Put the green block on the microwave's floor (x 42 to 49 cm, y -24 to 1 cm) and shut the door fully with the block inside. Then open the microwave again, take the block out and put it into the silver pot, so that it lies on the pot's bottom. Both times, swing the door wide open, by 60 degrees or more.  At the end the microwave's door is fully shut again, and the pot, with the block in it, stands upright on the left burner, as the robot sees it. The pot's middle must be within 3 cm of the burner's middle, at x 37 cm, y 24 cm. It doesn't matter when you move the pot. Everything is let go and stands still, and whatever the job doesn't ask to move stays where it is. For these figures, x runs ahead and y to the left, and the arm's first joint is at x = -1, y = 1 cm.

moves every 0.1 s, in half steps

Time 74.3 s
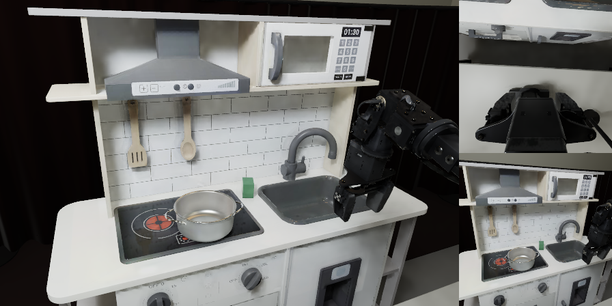C522 R551564354497599512409502458051

R492502504499504502500
R485504506499508504500
R466510519494520505500
R449512532491532508500
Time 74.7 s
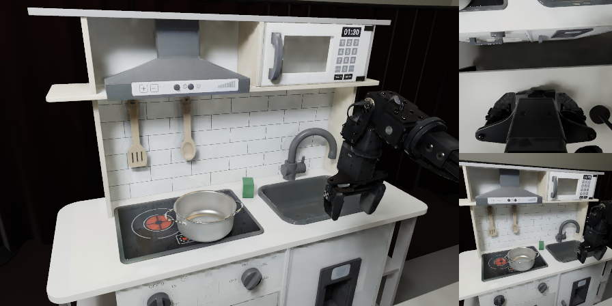C522 R547566356496600509404499471051

R422514547490544510500
R406514555491556508500
R392518557490558507500
R388520556491562506500
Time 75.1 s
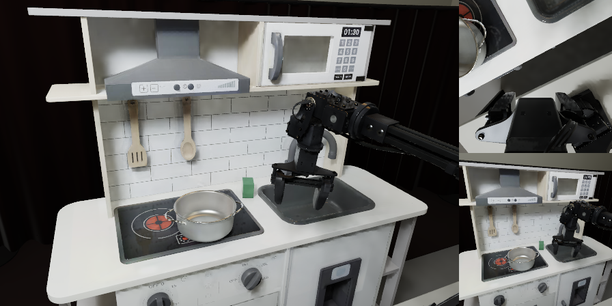C522 R528569368494600506402493518051

R389526551492560507500
R392530547495558506500
R410530537496548505500
R426532529499536504500
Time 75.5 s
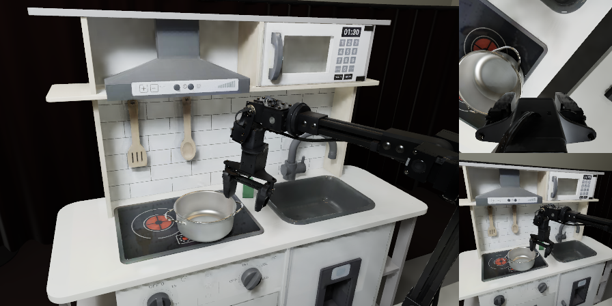C522 R508575377492600506418490557051

R452526517500522503500
R476518509500510503500
R491504506
R498496503
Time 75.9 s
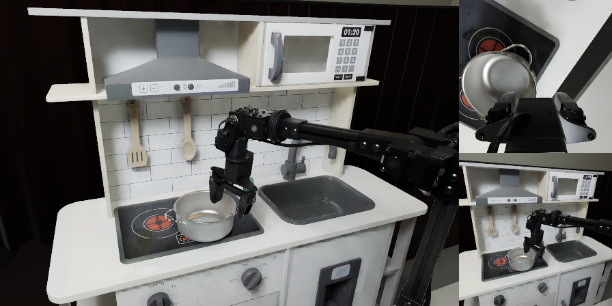C522 R504578378492600506423490563051

R500494503
R499494502
R499494502
R500494503
R502496501
hold
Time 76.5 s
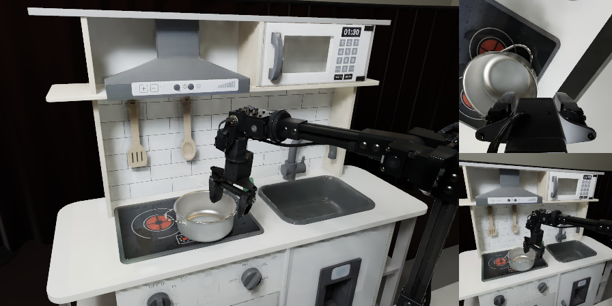C522 R503578378492599506423490563051

hold
hold
R500508500
R500518500
R501538498
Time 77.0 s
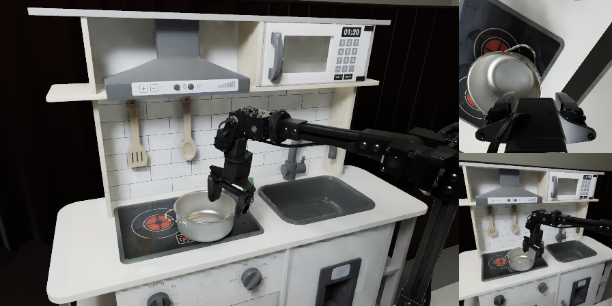C522 R503579379490599509424486563051

R502556497
R505546496
R505534496
R502520497497500498460
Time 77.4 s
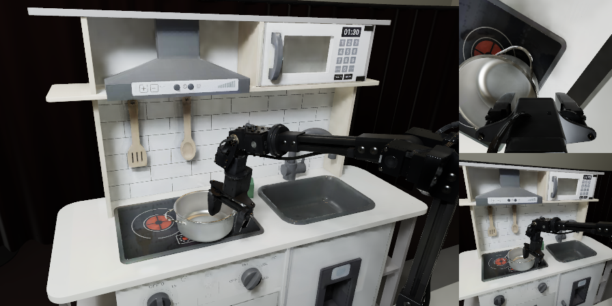C522 R503586379489599509424486563044

R504510498497500498460
R504508498498500496463
R504508498498500496483
R504508498497500498495
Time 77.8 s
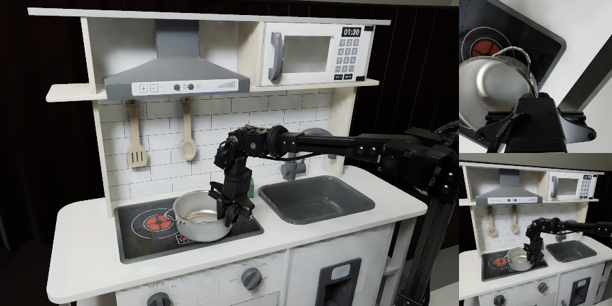C522 R503586379489599509424486563006

R502508497498500499495
R502506497498500499495
R501492498
R501474498
R500462503
R499456502
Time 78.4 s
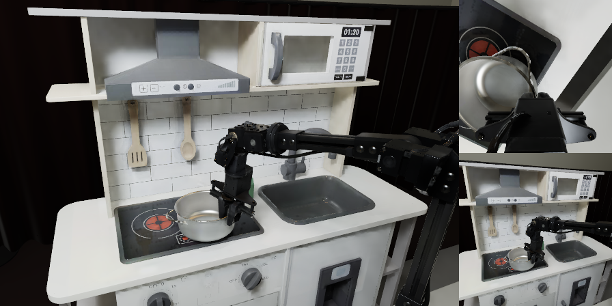C522 R504584378492600506423490564006

R496466505
R496482505
R498486503
R496486502
R496488502
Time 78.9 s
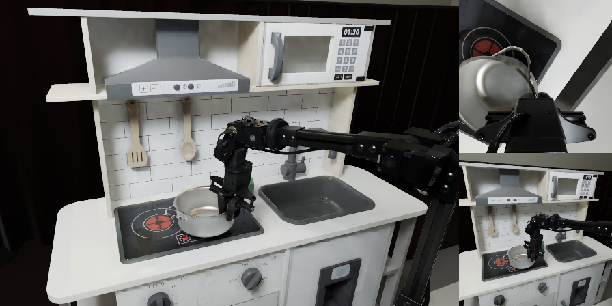C522 R503583378492599506423490564006

R498488503
R498492503
R498494503
R500496500
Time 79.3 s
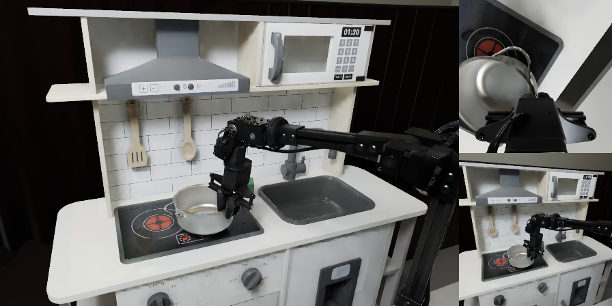C522 R503582379491599507424489563006

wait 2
R490496503
R480496507
R453498512
R431500515
